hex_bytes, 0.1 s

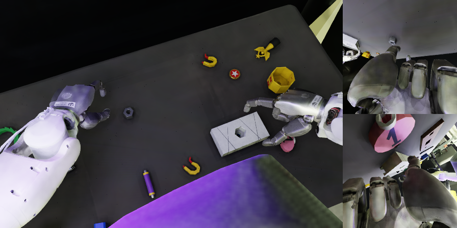R 230 756 275, -66 71 -26, 37 0 -93, 84, tips -40 -48 204, -40 -145 202, -14 -76 99, 6 -79 90, 22 -88 79. L -175 727 328, 27 92 28, -30 -19 94, 34, tips -46 75 197, -42 117 197, -18 73 100, 1 74 93, 22 80 85. Camera 789, 0 93 38, 100 0 0

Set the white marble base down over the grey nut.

7FE7FD8168008008001428008008008008008008008008008008008008008008008008008008008008009E0800800800800800800800800800800800800800800800
